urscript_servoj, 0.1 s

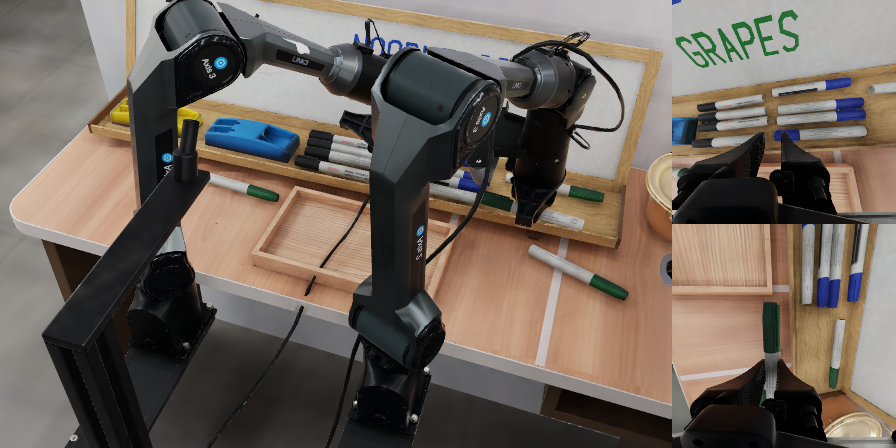R joints -27 90 -57 4 56 -113, 280 -250 95, 16 1 -99, 99 -2 16, 16. L joints -49 99 -63 37 48 -67, 329 -47 92, 51 11 -86, -1 -99 -14, 22. Camera -516 -281 765, 68 27 -68, 36 -93 0
servoj([-0.4638, 1.5639, -1.0015, 0.0725, 0.9689, -1.9645]) # right
rq_move(215) # right
servoj([-0.8524, 1.7361, -1.1074, 0.6490, 0.8398, -1.1655]) # left
rq_move(198) # left

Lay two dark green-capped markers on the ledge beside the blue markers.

servoj([-0.4350, 1.7065, -1.1582, 0.0640, 0.9865, -1.9479]) # right
rq_move(255) # right
servoj([-0.8120, 1.6764, -1.0235, 0.6429, 0.8864, -1.3423]) # left
rq_move(200) # left
